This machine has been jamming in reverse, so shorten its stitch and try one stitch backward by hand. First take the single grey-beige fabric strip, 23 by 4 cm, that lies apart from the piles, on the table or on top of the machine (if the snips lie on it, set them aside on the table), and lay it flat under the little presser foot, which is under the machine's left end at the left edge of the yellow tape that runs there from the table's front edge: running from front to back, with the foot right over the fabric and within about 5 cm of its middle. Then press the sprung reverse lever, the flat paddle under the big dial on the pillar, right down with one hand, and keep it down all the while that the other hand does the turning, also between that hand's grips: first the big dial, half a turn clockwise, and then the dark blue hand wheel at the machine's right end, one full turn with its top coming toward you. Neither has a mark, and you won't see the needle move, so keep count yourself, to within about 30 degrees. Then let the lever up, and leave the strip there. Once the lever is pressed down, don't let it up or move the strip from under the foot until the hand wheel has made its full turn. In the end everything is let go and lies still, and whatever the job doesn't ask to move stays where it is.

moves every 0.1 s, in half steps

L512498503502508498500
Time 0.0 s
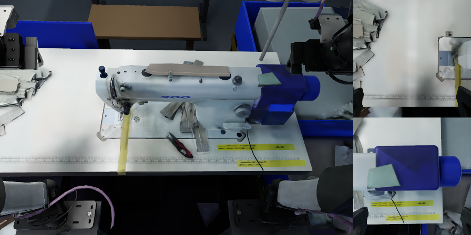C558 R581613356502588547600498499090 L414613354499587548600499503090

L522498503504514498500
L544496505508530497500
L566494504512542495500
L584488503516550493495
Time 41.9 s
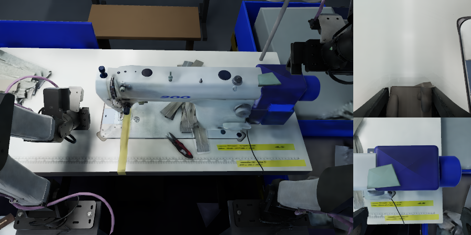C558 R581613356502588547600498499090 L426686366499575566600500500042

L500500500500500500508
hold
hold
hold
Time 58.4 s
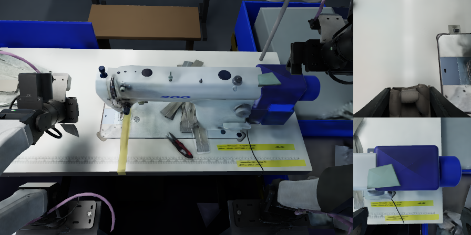C558 R581613356502588547600498499090 L426662358500574567600500500036

L500544538504500500500
L499538546
L498520558506500498500
L498510564508500499500
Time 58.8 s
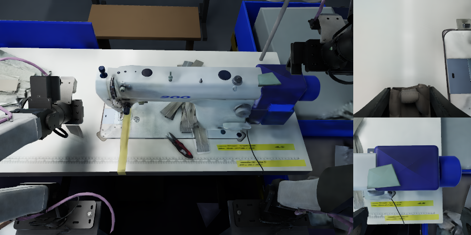C558 R581613356502588547600498499090 L426671362500577564600500500036

L499500570508500499500
L499490580510500499500
L499488582512500501500
L497496578508500501500
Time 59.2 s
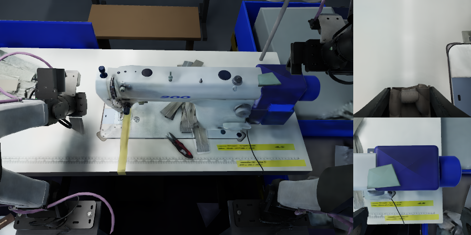C558 R581613356502588547600498499090 L426674372500577564600500500036

L497500574508500499500
L497502574508500499500
L497506572508500499500
L497510572506500500500
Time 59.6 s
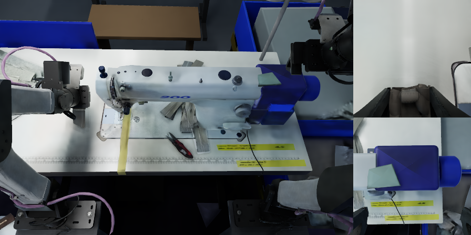C558 R581613356502588547600498499090 L426678381500576564600500500036

L497512570506500500500
L498514568506500500500
L496516560506500498500
L496516554
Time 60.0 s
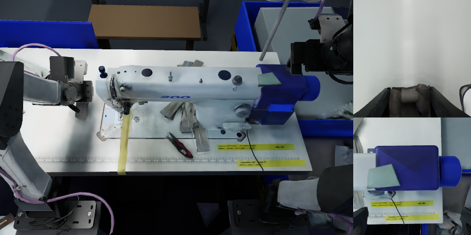C558 R581613356502588547600498499090 L426682389500576565600500500036

L497512544
L497508540
L498506536
L496506534
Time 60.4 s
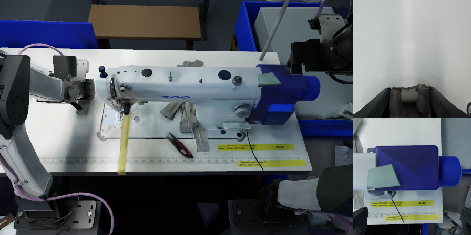C558 R581613356502588547600498499090 L426685393500576565600500500036

L496506530
L496506526
L496508526502500500500
L496508526
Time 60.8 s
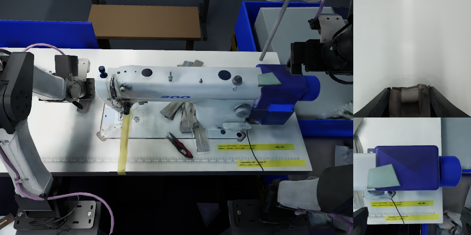C558 R581613356502588547600498499090 L426686395500575566600500500036

L497504522
L495506514
L497506510
L497506508
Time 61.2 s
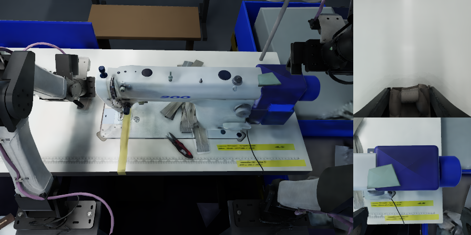C558 R581613356502588547600498499090 L426686397500575567600500500036

L497506508
L495506508
L496506506
L498506502
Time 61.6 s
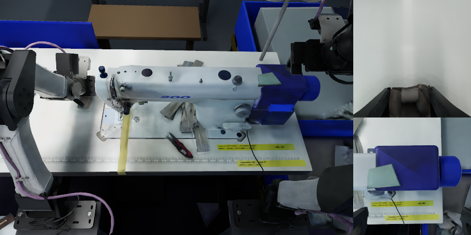C558 R581613356502588547600498499090 L426686398500574567600500500036

L500506498
L500506496
L500506496
L500504496
L500504496
L500504496
L500504496
L500504496
L500504496
L500504496496500500527
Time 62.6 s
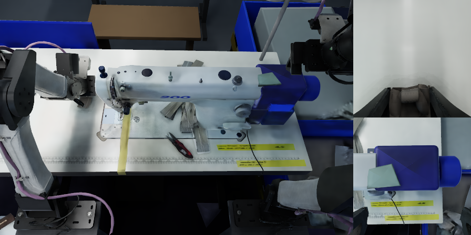C558 R581613356502588547600498499090 L426687398500575567600500500041

L500504496496500500527
L500500498498500500515
L500490506
L499486508
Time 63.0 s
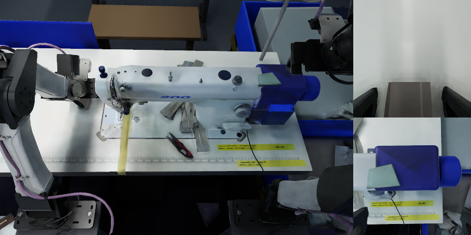C558 R581613356502588547600498499090 L426688397500577564600500500062

L499488508
L500482502
L500478496500500500500
L501458486502500500500
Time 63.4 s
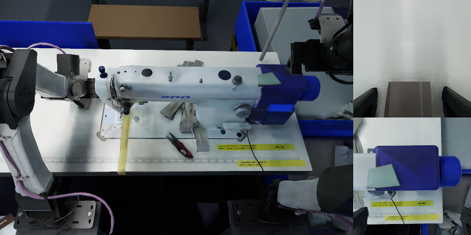C558 R581613356502588547600498499090 L426688396500577564600500500062

L499438478506500500500
L501442456508500501500
L500464438506500500500
L500492436
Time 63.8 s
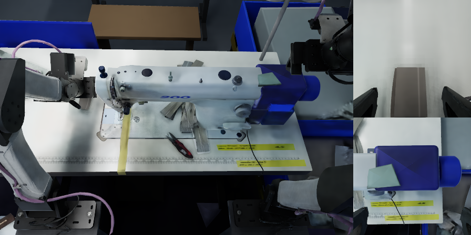C558 R581613356502588547600498499090 L426680392500575566600500500062

L502500446
L501494460
L500488466
L500486474506500500500
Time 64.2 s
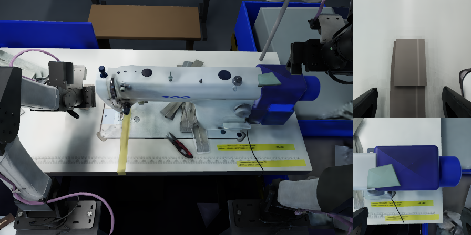C558 R581613356502588547600498499090 L426682383500577564600500500062

L501486480508500501500
L501486484508500501500
L501486484508500501500
L501486486508500501500
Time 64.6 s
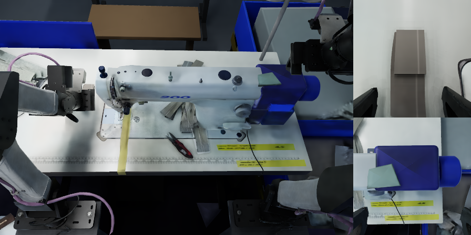C558 R581613356502588547600498499090 L426682380500577563600500500062

L501486484508500501500
L501488488506500500500
L501488492506500500500
L500488498506500500500
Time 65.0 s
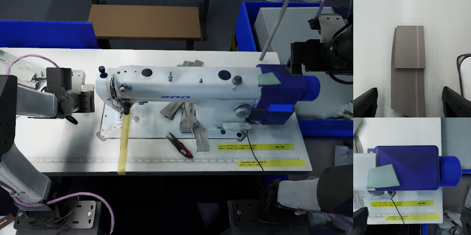C558 R581613356502588547600498499090 L426682378500577564600500500062

L500488498506500500500
L500488498506500500500
L500488498
L500490500
L500494502
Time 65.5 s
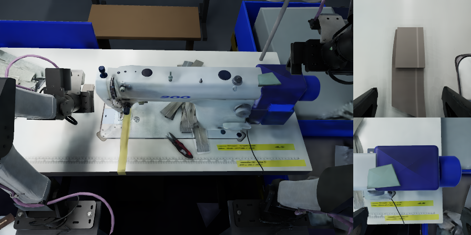C558 R581613356502588547600498499090 L426681378500576565600500500062

hold
hold
hold
hold
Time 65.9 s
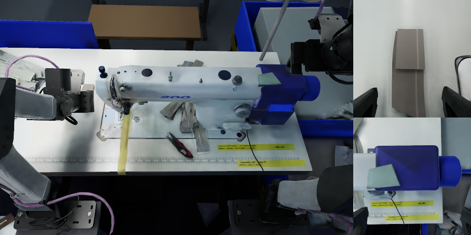C558 R581613356502588547600498499090 L426681378500575566600500500062

L500504506502500500500
L497506512506500500500
L495520514
L491534511
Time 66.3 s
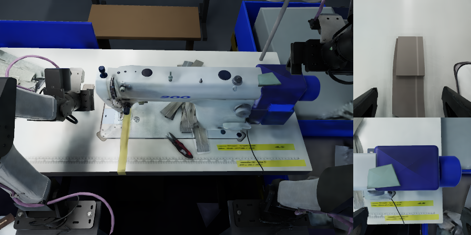C558 R581613356502588547600498499090 L426680380500573569600500500062

L489546507
L490538503
L496530502496500500500
L498528500
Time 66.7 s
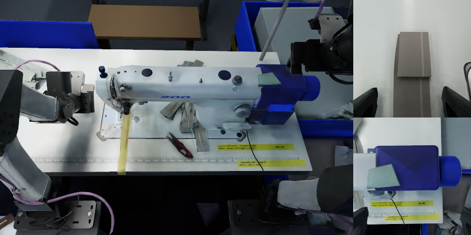C558 R581613356502588547600498499090 L425684381499573569600501500062

L498532496494500498500
L498536494492500497500
L499536492492500499500
L497534492492500499500
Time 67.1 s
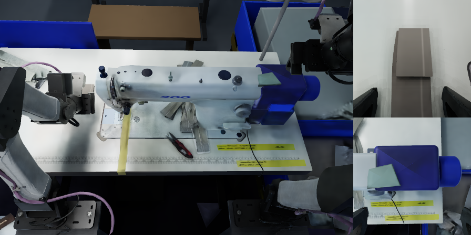C558 R581613356502588547600498499090 L425686381499573568600501500062

L497528492492500499495
L497524492494500500495
L499522492494500500492
L497522492494500500492
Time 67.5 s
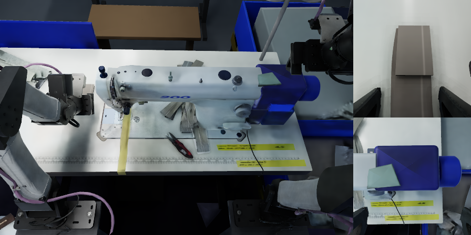C558 R581613356502588547600498499090 L425687381499573568600501500053

L498522494494500500492
L498522494494500500492
L498518494494500498492
L498510496496500498492
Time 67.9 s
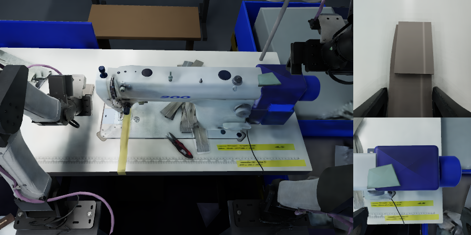C558 R581613356502588547600498499090 L424688380499574567600501500042

L500510494496500498492
L502510494496500500492
L502510494494500500492
L503510492494500500495
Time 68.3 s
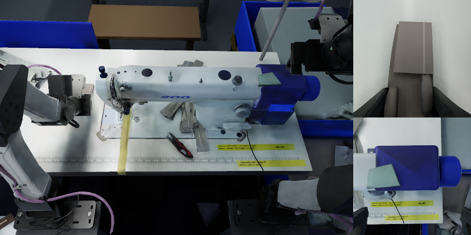C558 R581613356502588547600498499090 L424688381499574568600501500039

L503510492494500500506
L503510492
L501510492
L501510492
L501510492
L501510492
L501510492
L501510492
L501508492
L498506494
L498506494
L498508494
L501508492
L500506494
L500506494
L500506494
L501506492
L500506494
L499504488494500500500
L499500482490500499500
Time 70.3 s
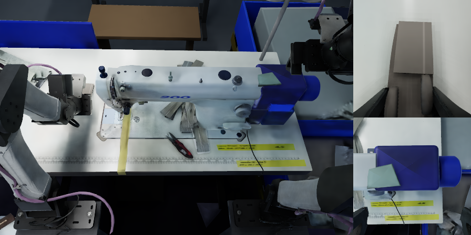C558 R581613356502588547600498499090 L424688381499574567600501500039

L501478480488500499500
L501456480490500499500
L501432484492500499500
L500410498
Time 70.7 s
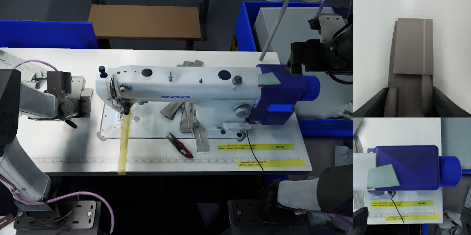C558 R581613356502588547600498499090 L424687375500582557600500500039

L501386522512500501500
L500372536518500501500
L499368542520500501500
L499368546520500501500
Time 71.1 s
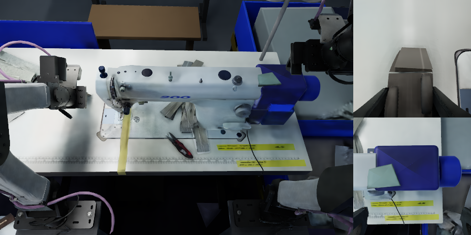C558 R581613356502588547600498499090 L424675377500583556600500500039

L498368554520500499500
L498364560520500501500
L498364566520500501500
L500364568520500501500
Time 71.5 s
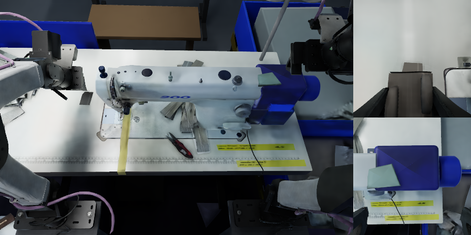C558 R581613356502588547600498499090 L424660384500582558600500500039

L497374574520498501500
L499386578518498501500
L496406586516498501500
L498418592518498501500
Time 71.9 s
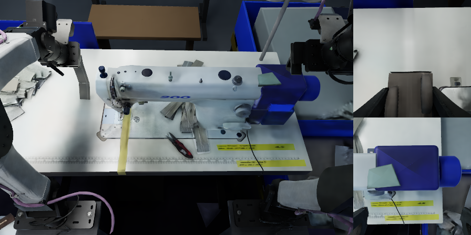C558 R581613356502588547600498499090 L424648395500581559600500500039

L497432574518498501500
L499442578520498501500
L498446588520498501500
L499446580522498501500
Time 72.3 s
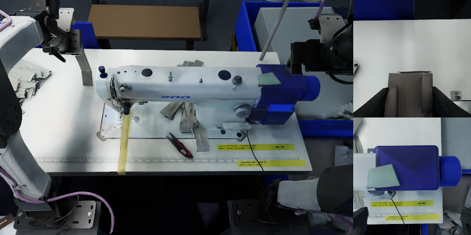C558 R581613356502588547600498499090 L424647405500582558600500500039

L499450584522498501500
L499452578522498501500
L499448580524498502500
L499452574524498502500
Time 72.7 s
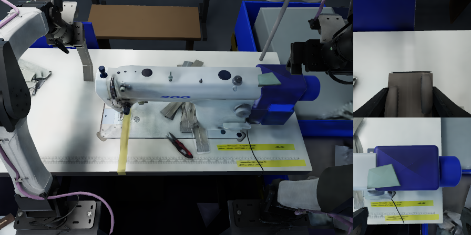C558 R581613356502588547600498499090 L423648412500582557600500500039

L500450566522498501500
L500446566524498502500
L500444562524498502500
L500444554522498501500
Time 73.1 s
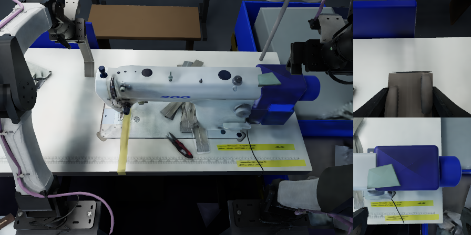C558 R581613356502588547600498499090 L423650419500582557600500500039

L501444548522498501500
L501444546524498502500
L501446544524498502500
L501444548524498502500
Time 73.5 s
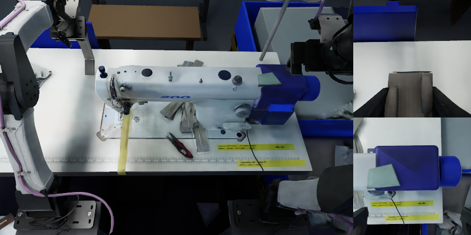C558 R581613356502588547600498499090 L423650421500582557600500500039

L501442548524498502500
L501442544524498502500
L502442536524498502500
L502442532524498502500
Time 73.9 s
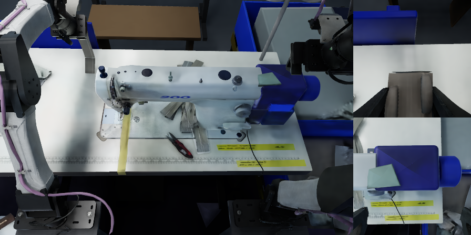C558 R581613356502588547600498499090 L423650423500582558600500500039

L502442532524498502500
L502442532524498502500
L502442532524498502500
L502444532524500500500
L502448528522500499500
L501458520516500501500
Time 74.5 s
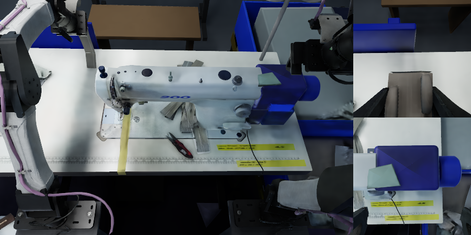C558 R581613356502588547600498499090 L423647426500578562600500500039

L499466512512500501500
L500474506508500501500
L498482500
L498486498
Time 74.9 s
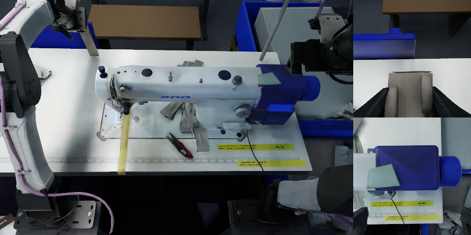C558 R581613356502588547600498499090 L424644427500576565600500500039

L498490496
L498496496
hold
L498506498
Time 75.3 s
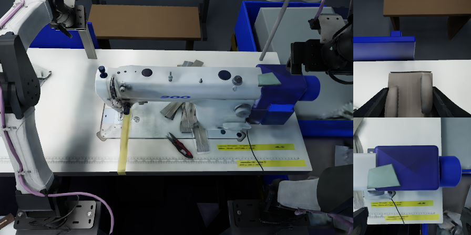C558 R581613356502588547600498499090 L424642427500575566600500500039

L498506498
L498506498
L498506498
L498506498
